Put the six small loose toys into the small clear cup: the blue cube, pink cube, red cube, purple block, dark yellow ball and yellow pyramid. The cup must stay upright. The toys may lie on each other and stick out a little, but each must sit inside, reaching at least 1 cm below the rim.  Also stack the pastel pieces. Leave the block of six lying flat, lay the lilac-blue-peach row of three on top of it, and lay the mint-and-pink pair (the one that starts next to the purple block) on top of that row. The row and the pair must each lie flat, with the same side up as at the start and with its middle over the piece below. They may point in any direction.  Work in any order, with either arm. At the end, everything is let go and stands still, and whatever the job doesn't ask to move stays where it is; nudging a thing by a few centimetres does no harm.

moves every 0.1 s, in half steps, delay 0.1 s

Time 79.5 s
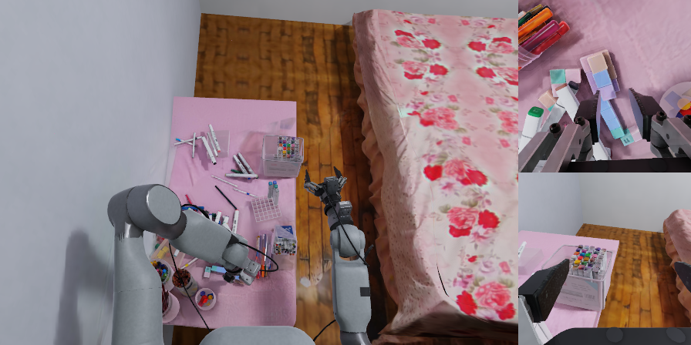C562 R554768396488526596599498513101e565769233 L476822310496600498446496416028e437667314

L466500498487546495500
L460502503489546494500e461504495
L460500503490546493500e445512494
L466500498490544491500
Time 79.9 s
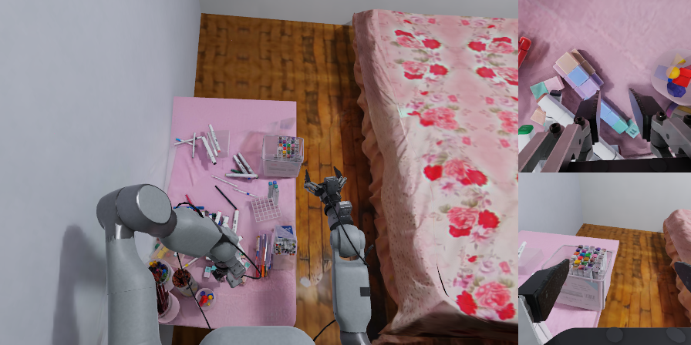C562 R554768396488526596599498513101e565769233 L469822309498599489420492441028e432667313

L470500500490544491500
L461500511490544493500e466508493
L458500523489546494500e459518492
L461502526488544492500
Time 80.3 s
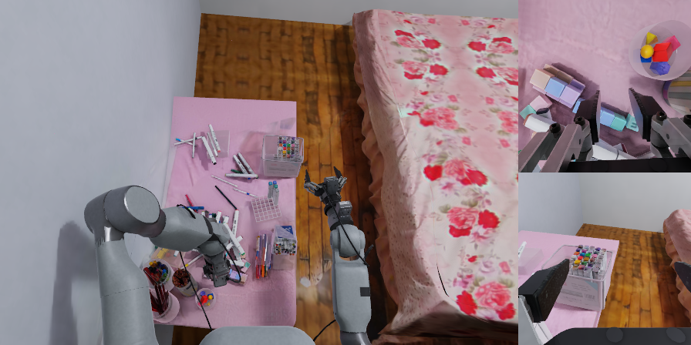C562 R554768396488526596599498513101e565769233 L462822309499598481404494473028e426668313

L462508539488542492500
L459512545488542497500
L460520544491534500500e490540502
L471524537493526499500e485546500
